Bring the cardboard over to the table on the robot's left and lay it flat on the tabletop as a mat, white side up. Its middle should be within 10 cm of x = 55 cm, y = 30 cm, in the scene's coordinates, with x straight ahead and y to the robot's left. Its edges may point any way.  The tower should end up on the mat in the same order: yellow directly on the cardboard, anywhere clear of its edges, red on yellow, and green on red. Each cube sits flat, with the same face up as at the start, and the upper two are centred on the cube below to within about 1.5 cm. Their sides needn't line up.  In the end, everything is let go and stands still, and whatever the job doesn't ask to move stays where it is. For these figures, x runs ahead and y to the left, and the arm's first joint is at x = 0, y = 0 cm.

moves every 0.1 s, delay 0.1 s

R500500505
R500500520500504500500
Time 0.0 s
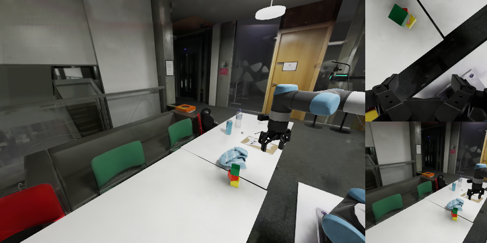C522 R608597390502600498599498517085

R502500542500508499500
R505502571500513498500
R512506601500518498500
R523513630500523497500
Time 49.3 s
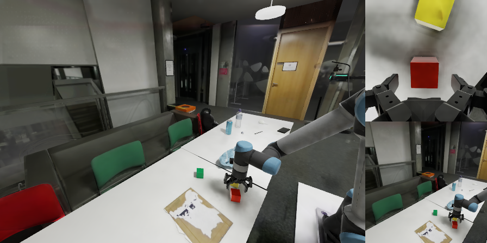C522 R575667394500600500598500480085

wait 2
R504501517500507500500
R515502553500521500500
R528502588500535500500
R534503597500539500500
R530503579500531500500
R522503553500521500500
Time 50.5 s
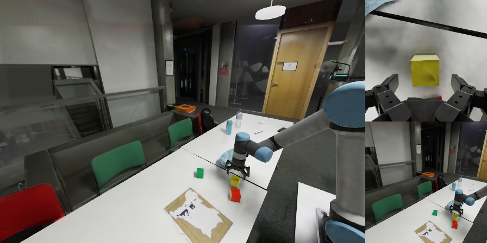C522 R584667420500600500585500447085

R501502501
hold
hold
hold
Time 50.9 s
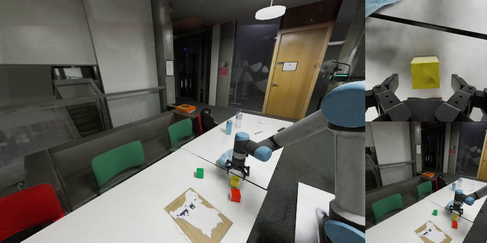C522 R584667420500600499584499446085

hold
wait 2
R500505499500498501490
R500510500500498501490
R500515500500497501490
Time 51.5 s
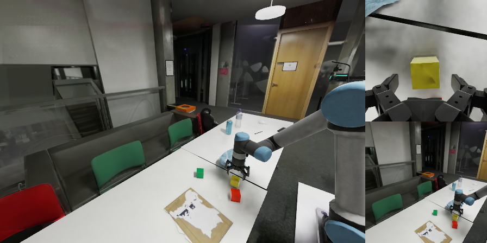C522 R584668420500600500585499447085

R500517500500497500490
R501518500500497500500
R501517499
R501516499500497500500
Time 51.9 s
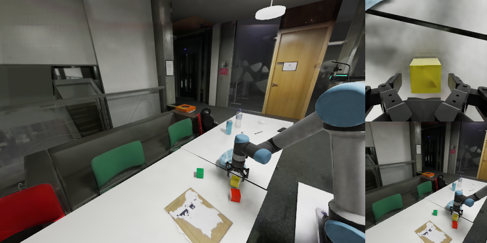C522 R584671420500600500586500449075

R501515499
R501514499
R501512500
R501508500500499500460
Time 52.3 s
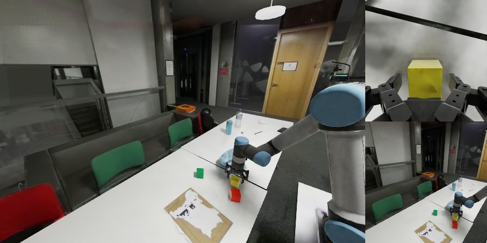C522 R584675420500600500587500451075

R501504500500499500460
R501501500500499500460
R501498500
R501497500500500500460
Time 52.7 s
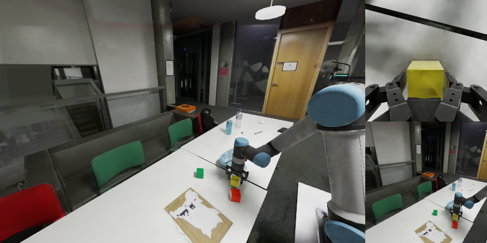C522 R584676420500600500587500451054

R501495500500500500460
R500490500500500500460
R500484500500500500460
R500483500
